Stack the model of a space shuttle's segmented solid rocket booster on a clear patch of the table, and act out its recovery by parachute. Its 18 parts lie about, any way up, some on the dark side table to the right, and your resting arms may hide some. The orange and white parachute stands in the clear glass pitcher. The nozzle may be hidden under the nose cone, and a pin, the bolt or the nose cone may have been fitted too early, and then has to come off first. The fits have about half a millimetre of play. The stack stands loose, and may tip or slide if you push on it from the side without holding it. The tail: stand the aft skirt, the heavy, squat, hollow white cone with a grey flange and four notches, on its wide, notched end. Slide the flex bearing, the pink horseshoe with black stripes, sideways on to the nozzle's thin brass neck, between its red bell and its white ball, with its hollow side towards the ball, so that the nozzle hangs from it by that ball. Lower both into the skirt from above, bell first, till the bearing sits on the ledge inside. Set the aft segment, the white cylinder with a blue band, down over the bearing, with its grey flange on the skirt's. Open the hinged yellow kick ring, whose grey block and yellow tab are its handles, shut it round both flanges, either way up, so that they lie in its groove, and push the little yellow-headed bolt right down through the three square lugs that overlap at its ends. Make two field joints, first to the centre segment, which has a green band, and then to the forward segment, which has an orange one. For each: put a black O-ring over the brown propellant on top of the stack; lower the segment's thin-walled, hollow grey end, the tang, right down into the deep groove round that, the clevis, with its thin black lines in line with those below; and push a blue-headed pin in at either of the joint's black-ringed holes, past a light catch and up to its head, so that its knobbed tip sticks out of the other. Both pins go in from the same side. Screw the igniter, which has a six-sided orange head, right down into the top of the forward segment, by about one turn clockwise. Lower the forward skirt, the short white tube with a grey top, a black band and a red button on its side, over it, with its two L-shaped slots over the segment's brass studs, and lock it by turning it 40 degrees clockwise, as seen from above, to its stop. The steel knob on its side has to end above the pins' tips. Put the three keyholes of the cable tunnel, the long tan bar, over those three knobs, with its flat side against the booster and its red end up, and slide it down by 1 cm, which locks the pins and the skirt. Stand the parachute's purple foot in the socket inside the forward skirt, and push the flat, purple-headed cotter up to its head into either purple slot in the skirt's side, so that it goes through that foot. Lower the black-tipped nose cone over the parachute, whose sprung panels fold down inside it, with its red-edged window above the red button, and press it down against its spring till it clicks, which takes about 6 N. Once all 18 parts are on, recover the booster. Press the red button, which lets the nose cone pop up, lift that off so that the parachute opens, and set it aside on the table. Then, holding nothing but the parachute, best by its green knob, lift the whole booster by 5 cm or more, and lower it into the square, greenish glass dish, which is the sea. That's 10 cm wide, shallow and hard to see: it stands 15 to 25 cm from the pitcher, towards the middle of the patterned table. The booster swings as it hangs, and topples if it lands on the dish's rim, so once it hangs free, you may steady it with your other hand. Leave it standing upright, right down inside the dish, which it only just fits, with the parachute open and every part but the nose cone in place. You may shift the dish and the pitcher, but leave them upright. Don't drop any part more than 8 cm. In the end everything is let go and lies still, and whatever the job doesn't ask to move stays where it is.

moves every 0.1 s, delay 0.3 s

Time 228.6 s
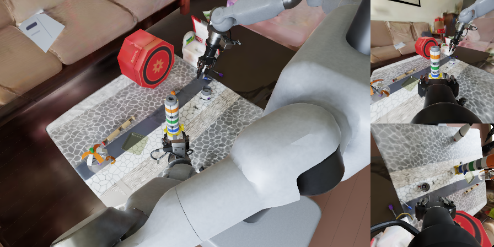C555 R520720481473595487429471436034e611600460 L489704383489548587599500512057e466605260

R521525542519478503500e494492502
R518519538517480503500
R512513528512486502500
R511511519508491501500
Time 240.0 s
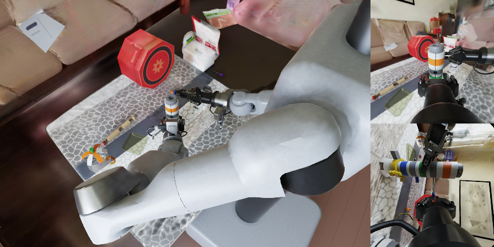C555 R487704438409518537481402500012e637660385 L485714410496547588600500505056e463616283

R499500493
R499501493
R500502494
R500502495
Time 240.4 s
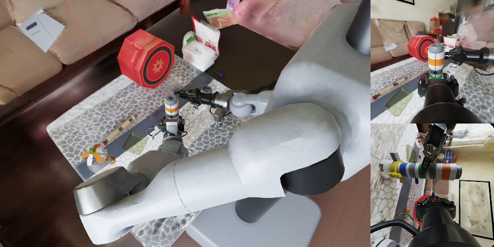C555 R487703436409518537481402500012e638660386 L485714410496547588600500505056e463616283

R500502497
R500502497
R500502497
R500502498
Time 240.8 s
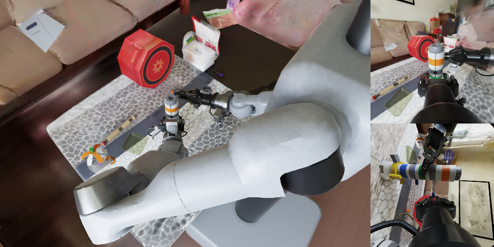C555 R487703435409518537481402500012e638660386 L485714410496547588600500505056e463616283

R500502498
R500502498
R500502498
hold
hold
R500501499
R500500498499499500490
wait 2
R500499498
R500499497e503498507
R500499495e503498507
R499499493
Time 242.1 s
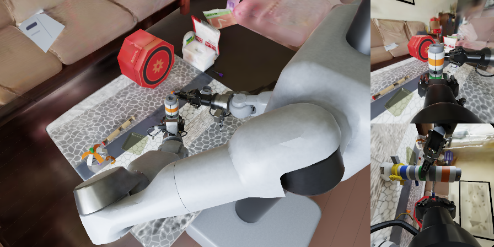C555 R487703434408518536481402501012e638660386 L485714410496547588600500505056e463616283

R499499493
R499499492
R499499489
R498499490
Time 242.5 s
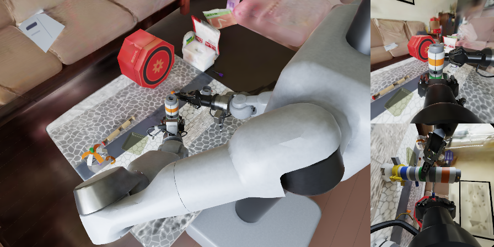C555 R487703434409518537481402501012e639660387 L486714410496547588600500505056e463616283

R498499488
R498499488
R498499489e502499503
R498499489e502499504
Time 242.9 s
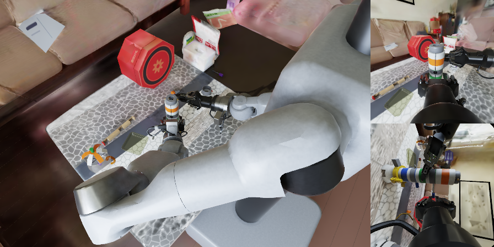C555 R487703432409518537481402500012e639659387 L486714410496547588600500505056e463616283

R498499491
R499499494
R499499493
R499499491
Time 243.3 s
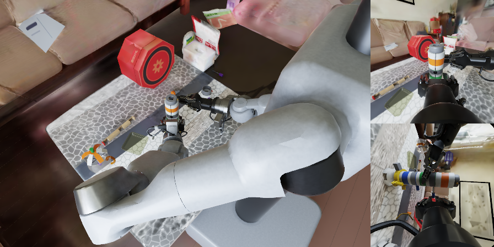C555 R487703428409518536481402501012e639659387 L485714410496547588600500505056e463616283

R499499492
R499499493
R499499493
R499499494e501499504
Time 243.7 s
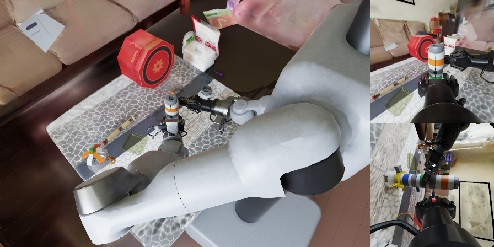C555 R486703426408518536481402501012e639659386 L485714410496547588600500505056e463616283

R499499494e501499505
R499499493 L500499501
R499499495
R499499495
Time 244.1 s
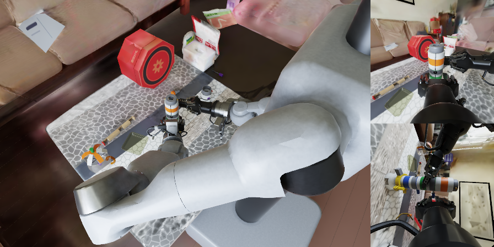C555 R486703424408518536481402501012e639659386 L485714410496547588600500505056e463616283

R499499493 L501499501
R499499494
R499499494 L501499502
R500499493 L501499502
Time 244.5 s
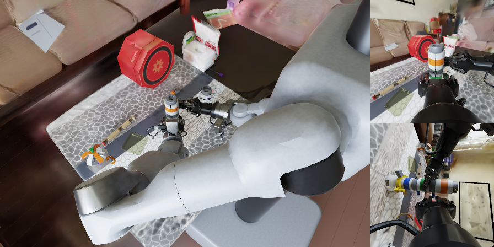C555 R486703422408518536481402501012e639659386 L485714410496547588600500505056e463616283

R499500494e501499504 L501499502
R499500494e501499505
R498499494
R498500494
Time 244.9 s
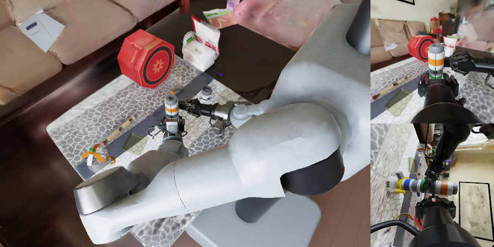C555 R486703421409518537481402501012e639659386 L486714410496547588600500505056e463616283

R498500494 L500499502
R499499494 L500499502
R499499494 L500499502
R498500494 L500499502
R498500494
R499500497 L500500500
R499500501 L499500499
R499500501500498500519
R499500500500499500519
R500500501500500500516
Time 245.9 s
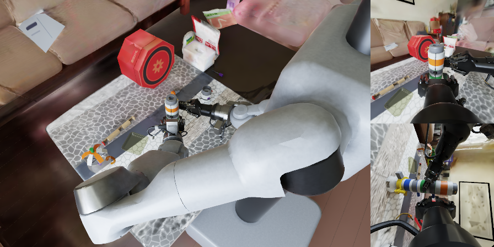C555 R486703421409518536481402501012e639659387 L486714410496547588600500505056e463616283

R499497503500500501505
R499497503
R500497504
R500496504
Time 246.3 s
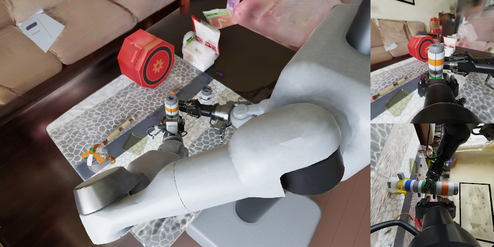C555 R486704420408519535480402501030e640659387 L486714410496547588600500505056e463616283

R504494520
R508493537
R506500549495505494511
R502509548488509489511
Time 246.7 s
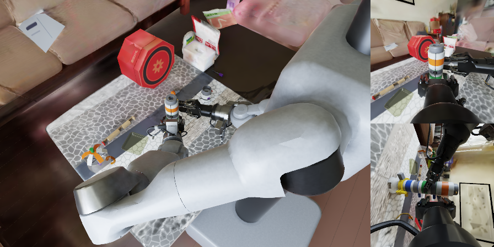C555 R487705421408519534480402502030e640659389 L485714410496547588600500505056e463616283

R496511546482512485508
R495518548478514481500
R491515549477515482500
R492517550478515481500
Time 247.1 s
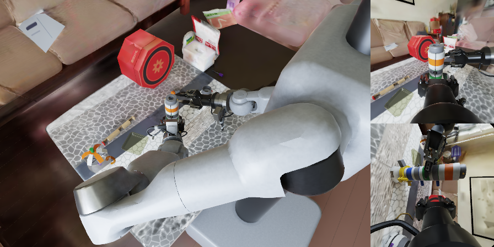C555 R490713439418543538463410522041e635659395 L485714410496547588600500505056e463616283

R494522550477515480500
R493522550477515480500
R494520546480513482500
R495517541483512484500
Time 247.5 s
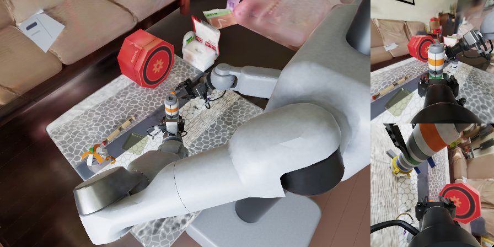C555 R488725457448581528446443562041e612660407 L485714410496547588600500505056e463616283

R498514530488509489500
R498509521492507493500
R500506510495504496500
R497499506
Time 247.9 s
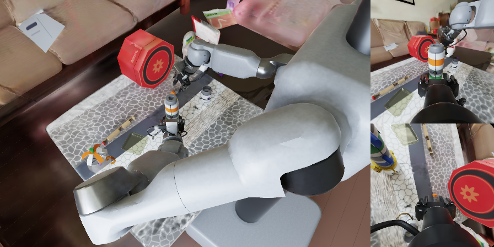C555 R487731470468593516446468578041e592656417 L485714410496547588600500505056e463616283

R498497503
R497497502
R497496502
R497496502
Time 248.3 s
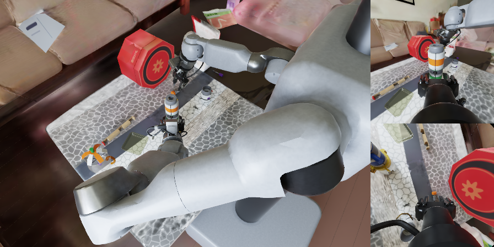C555 R488734472473595513447474581041e586653420 L485714410496547588600500505056e463616283

R496496502
R496496502
R497496502
R497496503
R497496503
R497496503
R497496503
R497496503
R497497502
R498498501
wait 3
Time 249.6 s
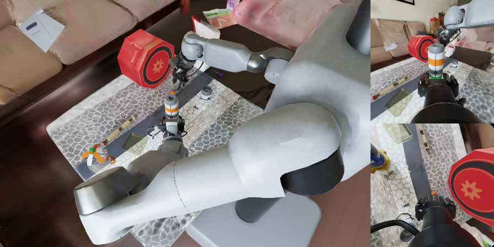C555 R487733472472595513448474581041e585652420 L485714410496547588600500505056e463616283

hold
R496510504500497500500
R493519506500494500500
R496521505500495499500
R499519502
R498516501
R499514501
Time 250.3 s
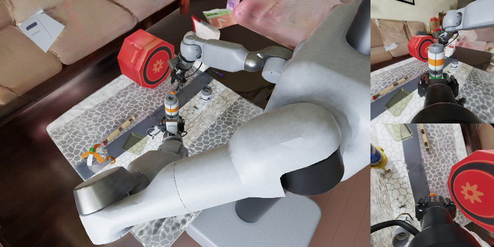C555 R484738474471595512444473578041e582651420 L485714410496547588600500505056e463616283

R500509500e498495506
R500508500e499495507
R502508503
R502509502
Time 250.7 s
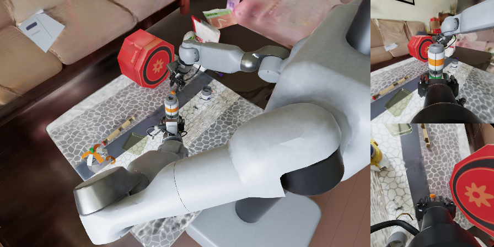C555 R482742474470595511443473578041e579650421 L485714410496547588600500505056e463616283

R500509500
R499509500
R500506500
R502503500500499499460
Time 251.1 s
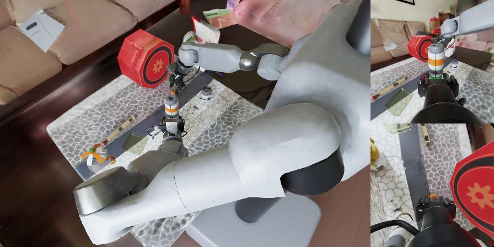C555 R482745475471595512443473578041e578649422 L485714410496547588600500505056e463616283

R501502500500499500460e502498505
R501501500500500500471
R504502502500500499474
R503502501500500499474
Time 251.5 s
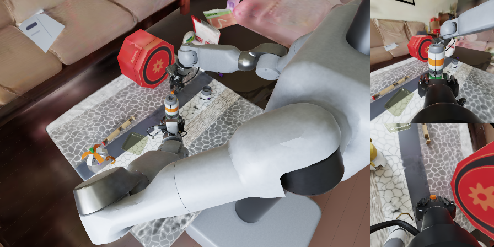C555 R481746474470595511443473578027e576648422 L485714410496547588600500505056e463616283

R503502501500500499474
R503502500
R503502500
R503501500
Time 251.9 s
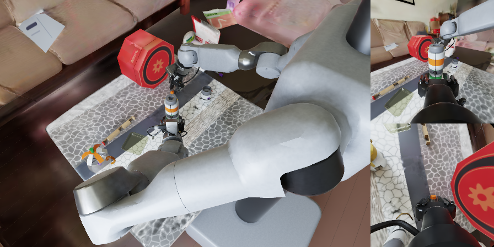C555 R481746475471595511443473578027e577648423 L485714410496547588600500505056e463616283

R503501500
R503502500
R503502501
R503502501
R503502501
R503502501
R502502501
R502501500
R502501500
R502501500
R502501500
R502501500
R502501500
R502501500
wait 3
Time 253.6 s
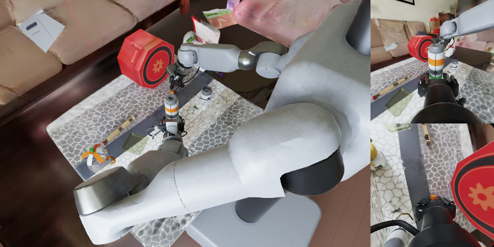C555 R482746475471595511443473578027e578648423 L485714410496547588600500505056e463616283

hold
R501487499
R501473499
R495458489496498507490
R493451477490496512490
R497449468486495515490
R495444465485495517490
R496444462485495518490
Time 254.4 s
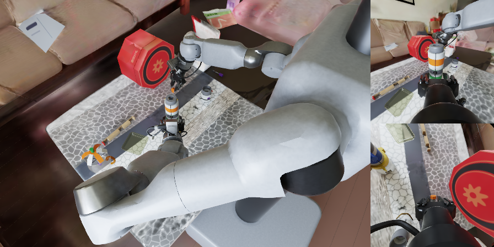C555 R484731468463593499443478579027e588650424 L485714410496547588600500505056e463616283

R497444463484495518490
R499445463484495517490e528504496
R499446465484496517490e526502497
R500447464485495517490
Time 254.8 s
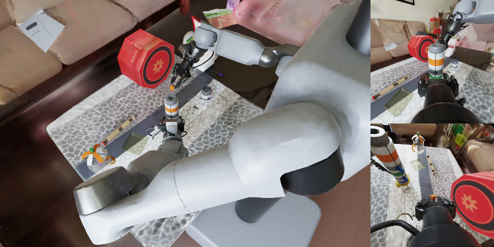C555 R483713453446581477442483579027e599653423 L485714410496547588600500505056e463616283

R501447463484495517490
R500446463484496517490
R499447462484496517490e517502493
R500452460483496518490e519502493
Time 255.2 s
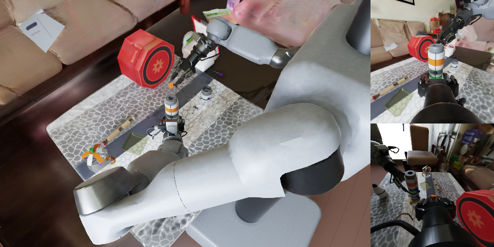C555 R484691438431558456440489579027e608655420 L485714410496547588600500505056e463616283

R502459461482496517490
R501476460481498516490
R500488463482500515490e509511473
R502498473486501510490e512505484
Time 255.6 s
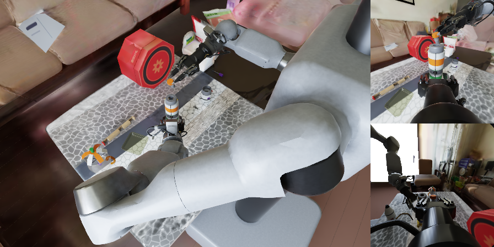C555 R484671419424522439437495577027e615658413 L485714410496547588600500505056e463616283

R501501481490500507490
R499498492495500504490
R499500497e501499501
R499498502e502498504
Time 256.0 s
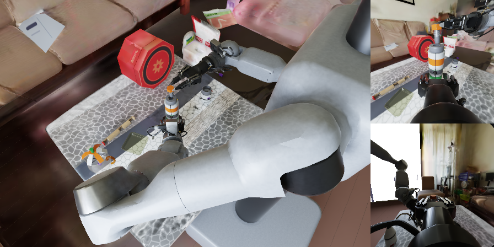C555 R485669409422501437437500578027e617660407 L485714410496547588600500505056e463616283

R499498501
R498497501
R498497501
R498497501
